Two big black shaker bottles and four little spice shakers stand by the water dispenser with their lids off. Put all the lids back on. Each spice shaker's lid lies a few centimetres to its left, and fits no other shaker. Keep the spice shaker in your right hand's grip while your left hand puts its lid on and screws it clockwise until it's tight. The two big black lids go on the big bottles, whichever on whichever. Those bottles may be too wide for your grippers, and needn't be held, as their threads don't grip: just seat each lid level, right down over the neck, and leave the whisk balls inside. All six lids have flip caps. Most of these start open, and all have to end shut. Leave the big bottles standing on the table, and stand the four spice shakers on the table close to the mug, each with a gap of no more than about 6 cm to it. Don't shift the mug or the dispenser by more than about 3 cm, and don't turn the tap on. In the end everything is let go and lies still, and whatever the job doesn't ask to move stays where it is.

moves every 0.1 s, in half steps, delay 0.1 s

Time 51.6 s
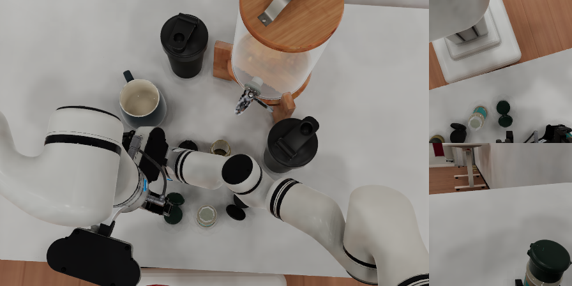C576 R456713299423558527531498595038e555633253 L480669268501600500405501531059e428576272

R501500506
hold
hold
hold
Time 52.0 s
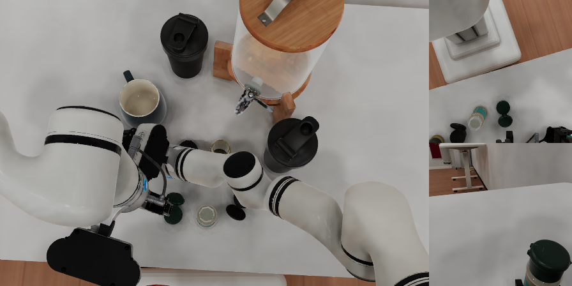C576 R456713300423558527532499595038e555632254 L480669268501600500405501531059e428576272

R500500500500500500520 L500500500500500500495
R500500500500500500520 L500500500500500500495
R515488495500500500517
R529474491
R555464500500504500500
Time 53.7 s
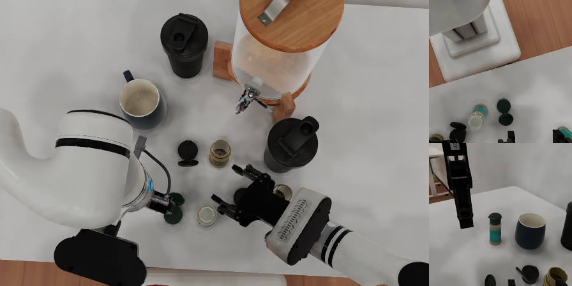C576 R520684276434556551560497580056e616613218 L485672270501600504406500533054e435579274

R629524429494520499500 L616560511517524491500
R617550429494520499500 L626564509516526489500
R605572429494520499500 L626566509517526491500
R588580437493522505500 L625566507516524489500
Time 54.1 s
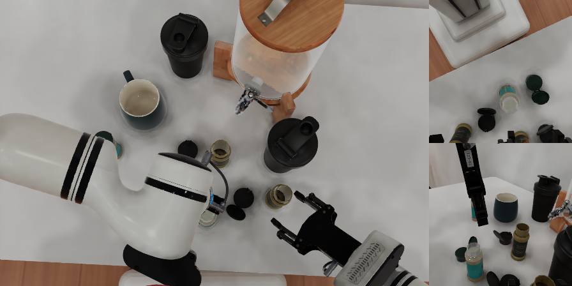C576 R545693264442558558569496573056e610611182 L508685274509598516412500548054e452587275

R582580450495522507500 L625566505516524489500
R542546474499514506500 L575540498507516495500
R503508493499506504500 L527512491500506498500
R493494503
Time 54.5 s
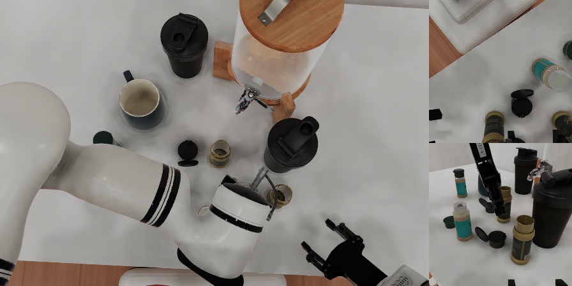C576 R556704258447558562575499566056e598616171 L524693275515597521418500557054e464594273

hold
R504502497
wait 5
L502522502
L503546504
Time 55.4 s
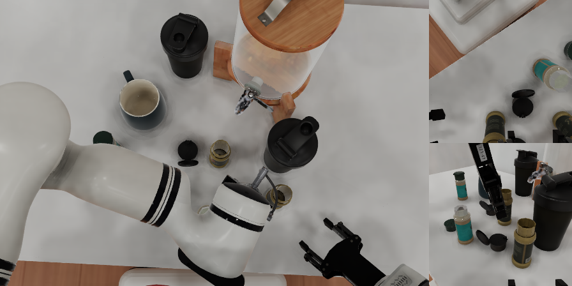C576 R555703258447558562575499566056e598616171 L524694275515597521418501557054e465596272

L502572502
L506586501
L506578497
L505566495
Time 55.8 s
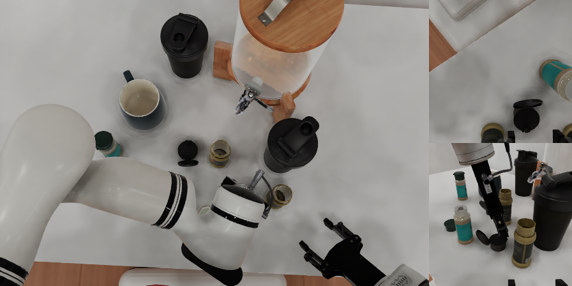C576 R555703258447558562575499566056e598616171 L524710277515596522417500557054e466604270

L503550495e499548482
L501540496e495542483
L497522494
L499508496
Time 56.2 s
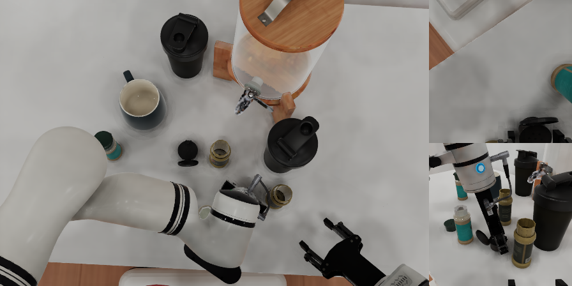C576 R555703258447558562575499566056e598616171 L525717276515597521418501557054e467611267

hold
hold
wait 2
L500500500502502500460
L500500500502502500460
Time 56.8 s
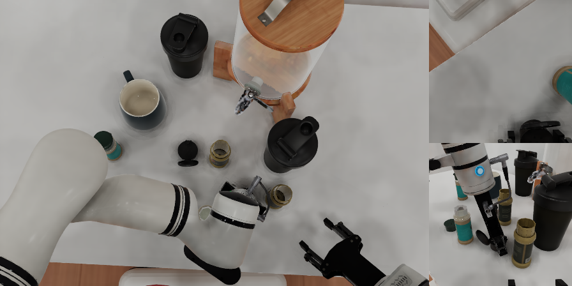C576 R555703258447558562575499566056e598616171 L525717276515596522418500557043e467612267

L500500498500500500460
L500500498500500500461
L500500498500500500461
L500500500500500500461
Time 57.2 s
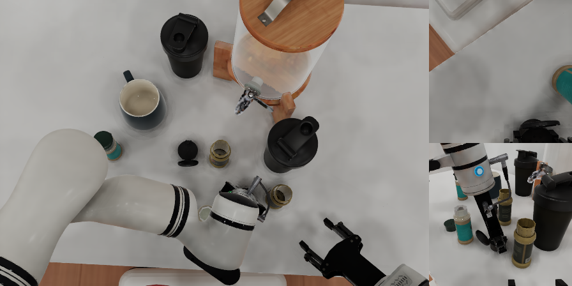C576 R555703258447558562575499566056e599617172 L525717276516596522418500557040e466612267

R485510519
R470518536
R448524559 L498496500
R440532568 L498492500
R443528568 L497460505
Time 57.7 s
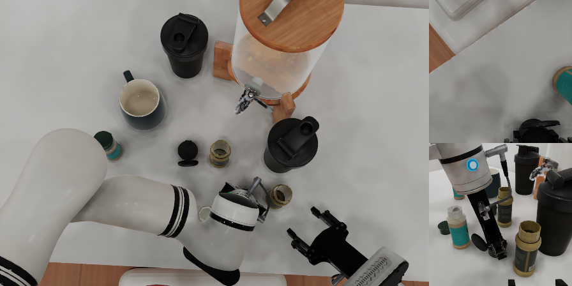C576 R548709267447559561576500565056e599622178 L525717276515596521418500557040e466610268

R450522558 L496430509e479468520
R461516544 L490402520e473448528
R468512535 L480390526500502502490
R481508520 L481384530502504502490
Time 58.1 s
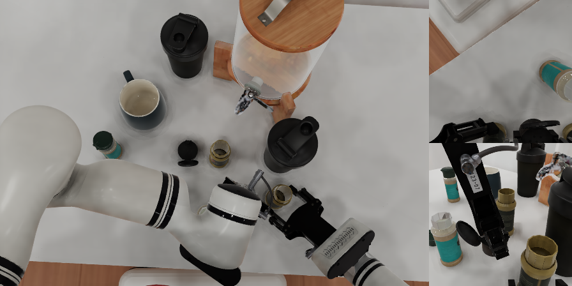C576 R541713275447558562576499565056e598629186 L524702276516597520418501558040e462604271

R489502508e490508502 L479384530
R496500501 L481384528502504500490
R496500499 L481382528
R496500499 L481382528
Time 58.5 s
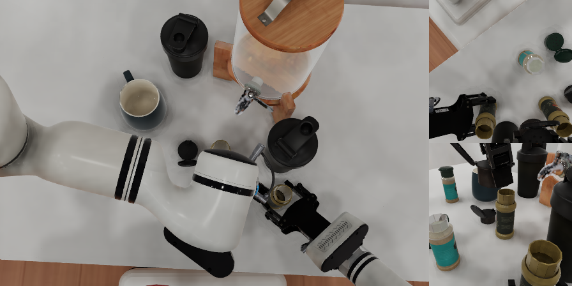C576 R540713277447558562575499566056e597631187 L520676281517597520420502560040e456588275

R496500499 L482382526502502502490
L487430517
L494478511
hold
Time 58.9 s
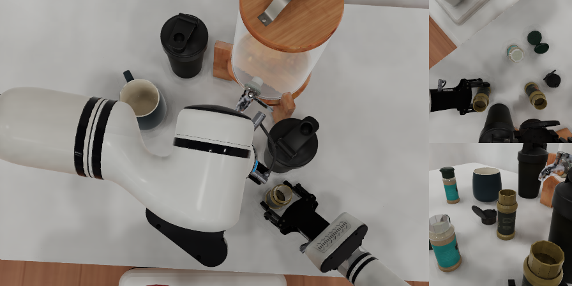C576 R539713276447558562575499566056e597631187 L518661284516597520421501561040e453578275

hold
hold
R500500500500500500460
R500500500500500500460
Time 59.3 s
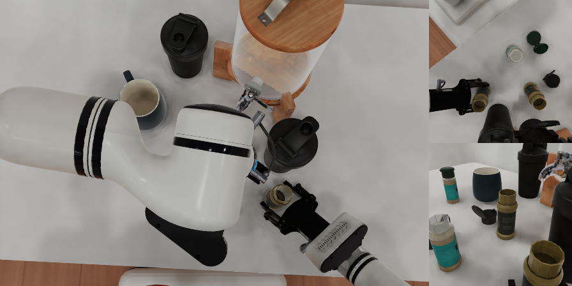C576 R539713276447558562575499566050e597631187 L518661284516597520421501561040e453578275

R500500500500500500460
R500500500500500500465
R500500500500500500465
R500500500500500500465
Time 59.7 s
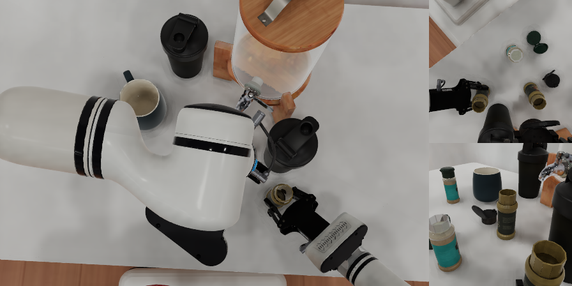C576 R539713276447558562575499566036e598630188 L518661284516597520421501561040e453578275

R500498500
R500496500
R493478503
R487460505
R459444518
R438440528
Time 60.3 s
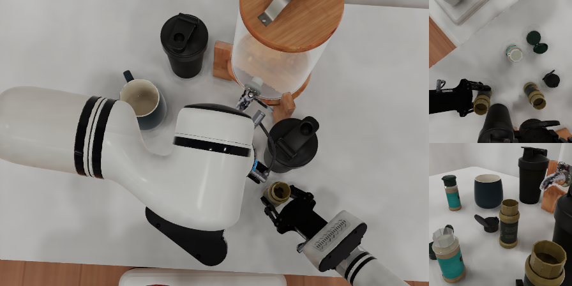C576 R535707277447558561576502565036e603628194 L518661284516597520421500561040e453578275

R432422537506498497490
R447418541506500497490
R445416535
R440414529
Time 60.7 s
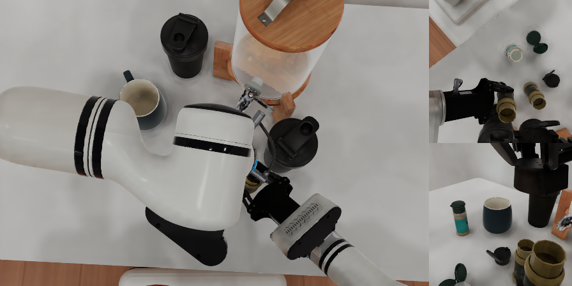C576 R521691283447557562576500565036e611625214 L518661284516597520421500561040e453578275

R463448517
R485484505
hold
hold
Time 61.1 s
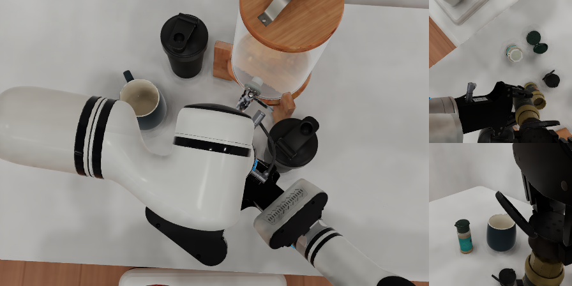C576 R516685285447557562576499565036e611624223 L518661284516597520421500561040e453578275

hold
L500508500
L500516502
L502526502
L502534500
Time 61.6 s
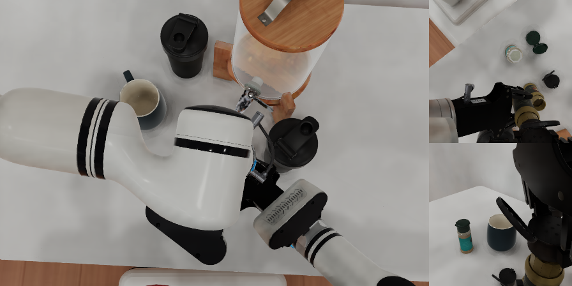C576 R516685285447557562576499565036e611624223 L518663285516597521421500561040e453579275

L502530498500508498490
L502522498500516500490
L502516498500530500490
L502512498500542500490
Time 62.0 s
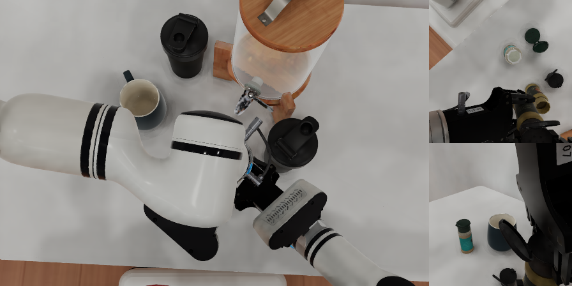C576 R517685285447558562576499565036e611624223 L519668285519596519430499572040e451582276

R498496500 L499508496498566498490
R498496500 L499506496498588500490
L497502496496590499490
R498496500 L497502496496590499490
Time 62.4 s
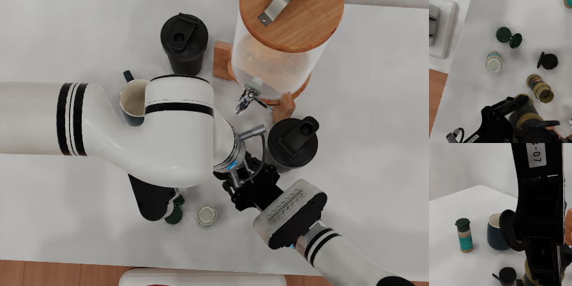C576 R516685285447557562576499565036e611624223 L519669284526596505486499599040e446585276

L498500498496590501490
L498502498498592500490
L498502498498594500490
L498502498498592502490e570494495
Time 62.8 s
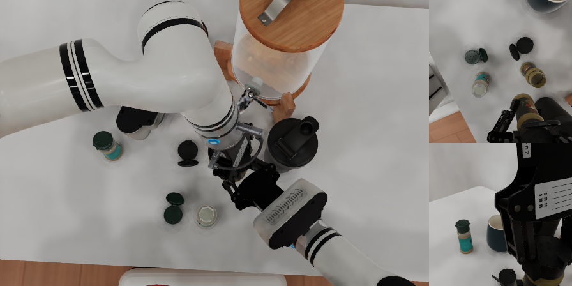C576 R516684285447557563576499565036e611624223 L518668283524596487548500588040e450587276

L498502498500592502490e587488488
L501500496500594502490
L505498495500554502490
L509494494500512502490
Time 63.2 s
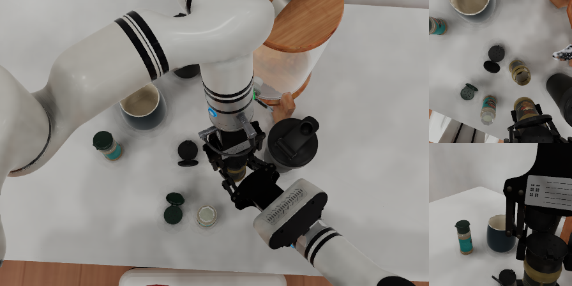C576 R516684285447557563576499565036e611624223 L517668284509597476592501539040e465586273

L509494496
R502504500 L509496496
R502504500 L509498496
R502504500 L509498496
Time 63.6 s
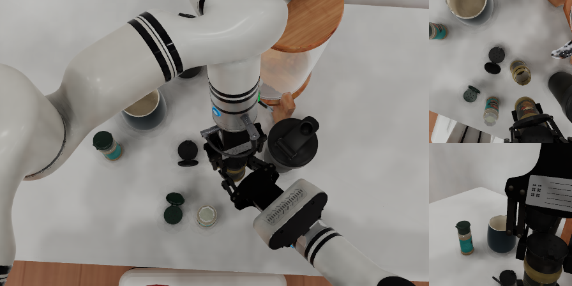C576 R516684285446557562576499566036e611624223 L516668284508597476592502538040e467585273

R502504500 L512496498
R502504500 L512496498
R502504500 L509496496
R502504500 L509496496
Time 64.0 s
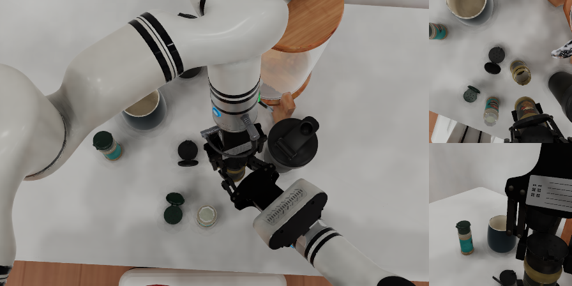C576 R516684285446557562576499566036e611624223 L516668284508597476592502538040e467585273

R502504500 L510498498
R502504500 L510498498
R502504500 L508498499
L508496499
